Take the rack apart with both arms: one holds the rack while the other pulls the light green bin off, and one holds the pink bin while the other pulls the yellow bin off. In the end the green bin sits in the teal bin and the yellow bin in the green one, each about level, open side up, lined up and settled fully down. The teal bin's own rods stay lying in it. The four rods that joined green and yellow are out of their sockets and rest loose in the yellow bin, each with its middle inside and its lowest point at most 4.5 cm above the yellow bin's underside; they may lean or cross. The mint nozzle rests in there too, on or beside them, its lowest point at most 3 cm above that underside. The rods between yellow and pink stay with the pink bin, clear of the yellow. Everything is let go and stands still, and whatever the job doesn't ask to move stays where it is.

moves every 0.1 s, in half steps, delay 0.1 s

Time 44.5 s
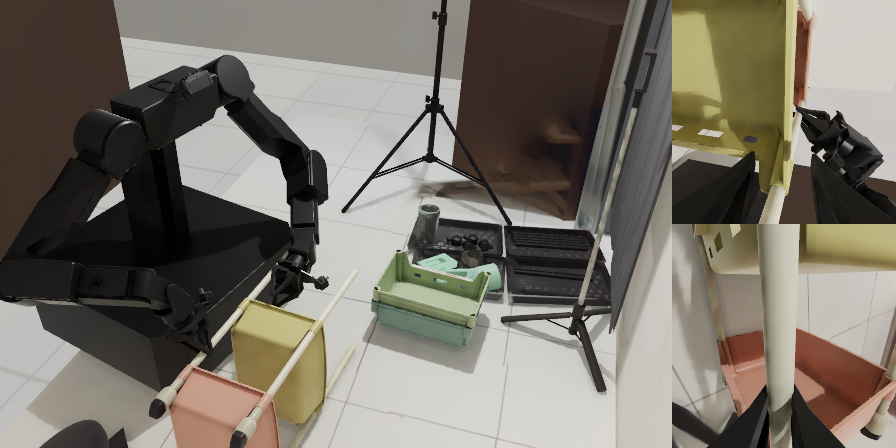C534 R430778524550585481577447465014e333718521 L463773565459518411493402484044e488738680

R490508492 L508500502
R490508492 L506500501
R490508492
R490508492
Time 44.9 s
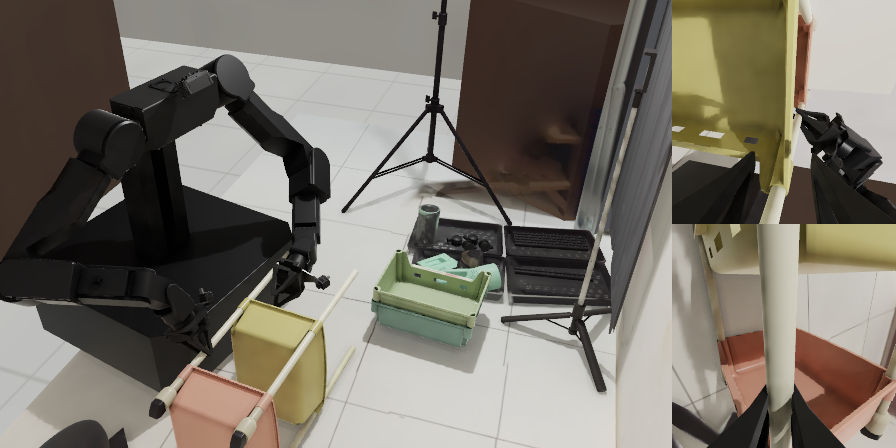C534 R430778524550585481577447465014e333718521 L464773565460518410493402484044e490736680

R490508492
R490508492
R490508492
R490508492
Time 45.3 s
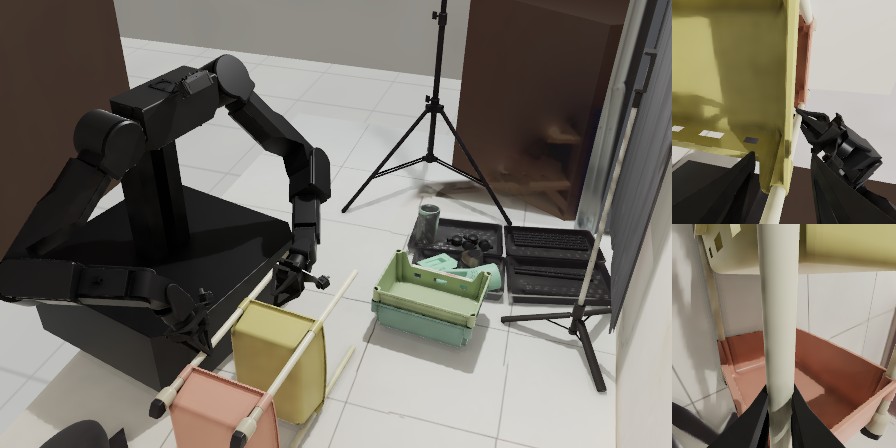C534 R430778524550585481577447465014e333718521 L464773565460518410493402484044e490736679

R490508492
R490508492 L498508485500500500493
R490508492 L496514470500500500493
R490508492 L490516457500500500490e469534465
R490508492 L478506453497502499494e462538465
R490508492 L484500458496496505500
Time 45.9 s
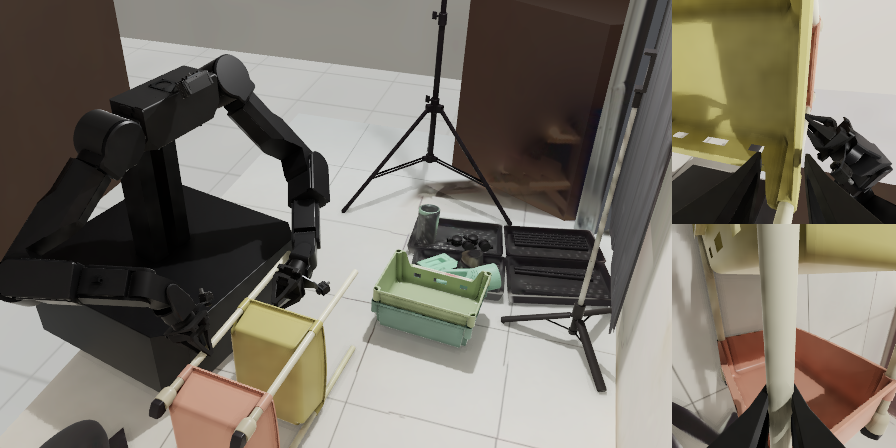C534 R430778524550585481577447465014e333718521 L464775560460519410492402483033e488738676

R490508492 L487508480
R490508492 L493508485501498502494
R490508492 L491504482500500500494e471526492
R490508492 L488502477e465530489
